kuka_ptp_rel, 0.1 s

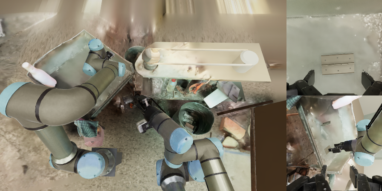R joints 99 -132 149 -161 -65 83, 300 38 785, 65 54 -53, 51 20 83, 46. L joints 79 -64 103 -129 -91 -150, 603 277 515, -1 -2 -100, -64 -77 2, 88. Camera 77 0 1461, 35 2 -94, 2 -100 -1

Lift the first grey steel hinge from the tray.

R: GRIP(45.4)
L: PTP_REL {A1 -0.26, A2 0.20, A3 0.03, A4 -0.26, A5 0.28, A6 -1.33}
